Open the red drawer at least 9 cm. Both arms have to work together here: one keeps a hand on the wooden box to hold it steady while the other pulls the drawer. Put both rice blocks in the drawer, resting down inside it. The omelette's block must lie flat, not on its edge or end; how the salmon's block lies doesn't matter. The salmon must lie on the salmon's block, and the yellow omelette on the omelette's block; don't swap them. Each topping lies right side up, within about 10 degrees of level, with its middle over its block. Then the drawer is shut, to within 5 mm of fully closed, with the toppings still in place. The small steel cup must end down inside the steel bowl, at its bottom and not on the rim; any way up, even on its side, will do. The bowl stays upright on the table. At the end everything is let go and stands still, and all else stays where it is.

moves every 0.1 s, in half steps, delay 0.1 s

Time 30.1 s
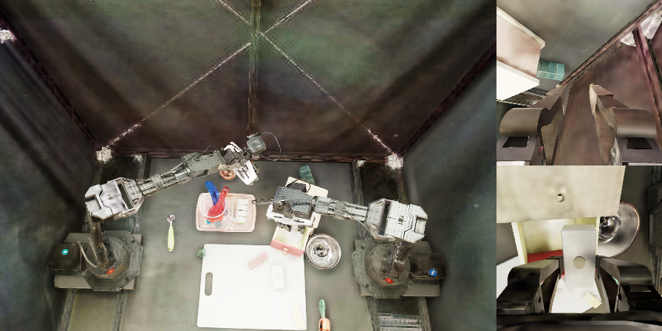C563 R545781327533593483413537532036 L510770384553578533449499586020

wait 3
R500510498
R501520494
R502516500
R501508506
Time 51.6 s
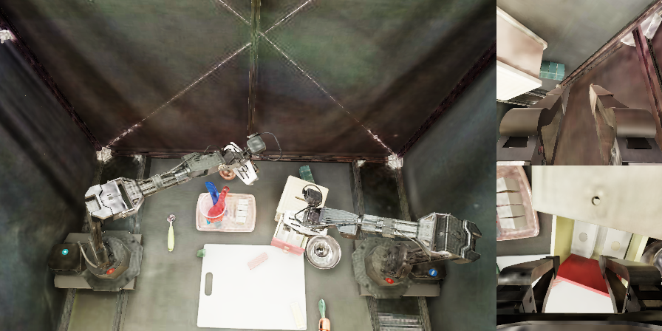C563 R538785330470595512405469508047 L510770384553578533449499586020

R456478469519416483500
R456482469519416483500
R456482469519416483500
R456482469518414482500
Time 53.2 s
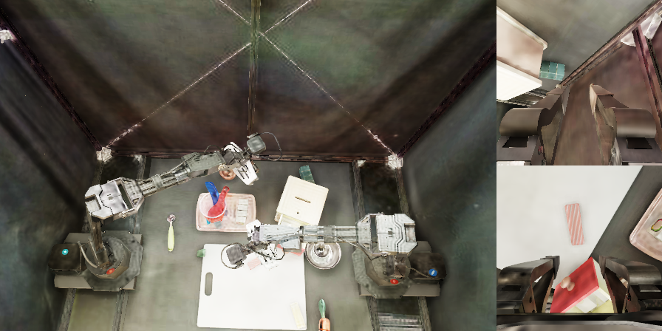C563 R514790311501600500548500412047 L510770384553578533449499586020

R488598490500488502500
R496578493
R498536492
R500512490
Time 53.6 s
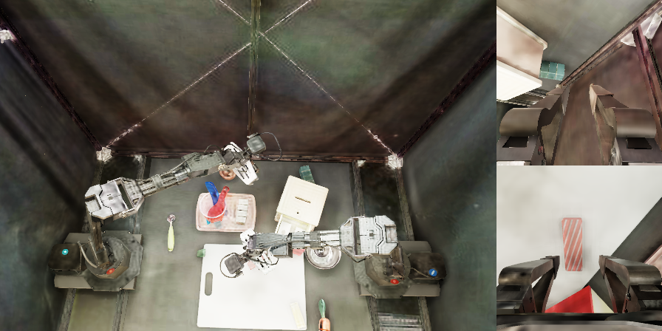C563 R513805311501600500552500415047 L510770384553578533449499586020

R500496490
R498494490
R498492492
R500494490
R498494492
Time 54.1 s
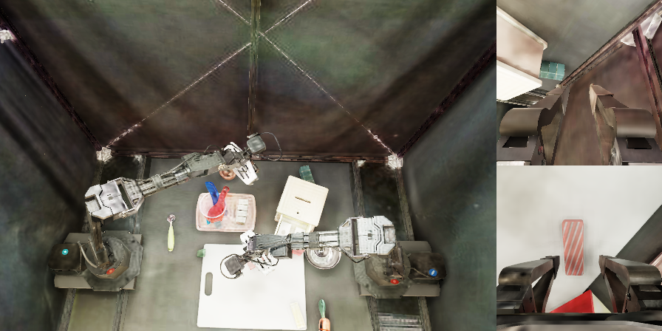C563 R513806311501600500553500415047 L510770384553578533449499586020

R497492497
R498494498
R498492500
R498492500
R498494498
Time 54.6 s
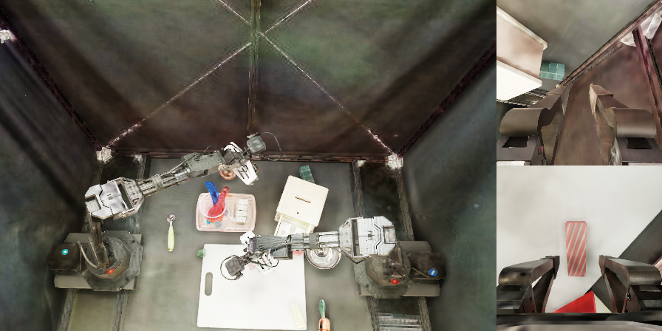C563 R513806310501600500553500415047 L510770384553578533449499586020

hold
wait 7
R500512500500498500494
R502524500500498500494
R502534500
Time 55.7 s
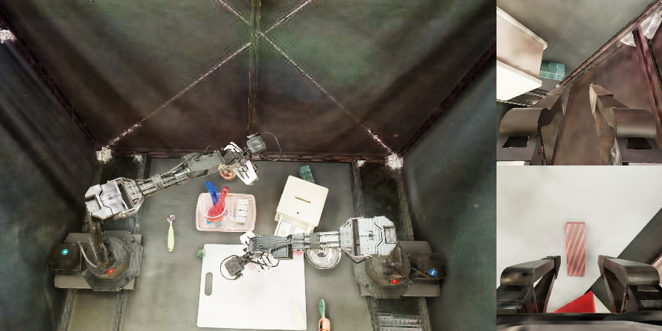C563 R512806310499600500553501415042 L510770384553578533449499586020

R504542499
R508538498
R508526500
R508520500
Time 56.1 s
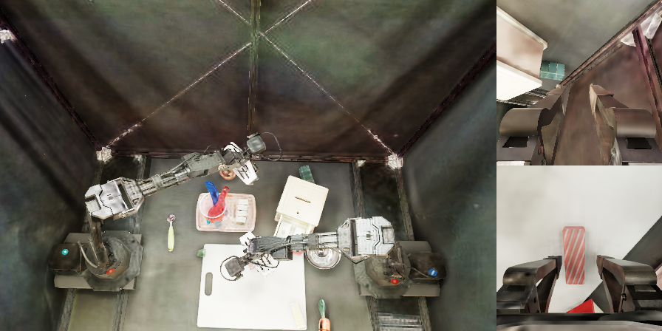C563 R512809310498600500553501415041 L510770384553578533449499586020

R508516500
R508516500
R506516499
R504512499
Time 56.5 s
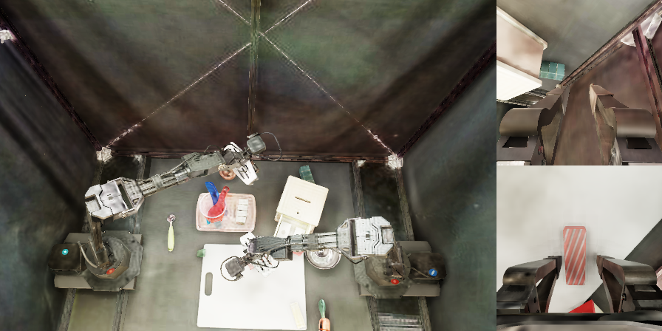C563 R512810310499600500553500415041 L510770384553578533449499586020

R504508499
R502504500
hold
hold
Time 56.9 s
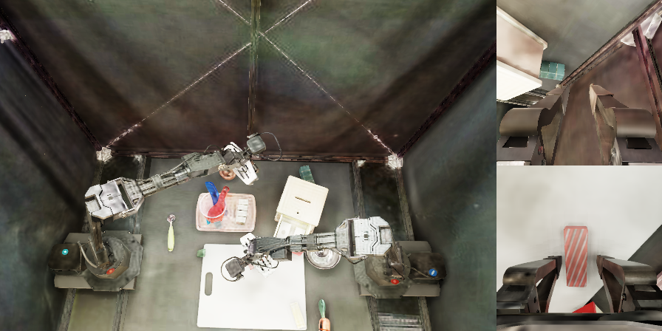C563 R513811310500600500553500415041 L510770384553578533449499586020

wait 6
R500500500500502500471
R500500500500500500471
R500500502500500500483
R500500502500502500489
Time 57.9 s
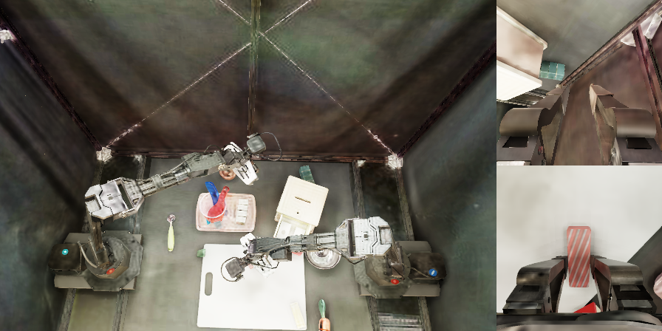C563 R513811310500600500553500416025 L510770384553578533449499586020

R498498502500502500489
R500500502500500500489
R500476502
R500454502
R497406503
R488364503
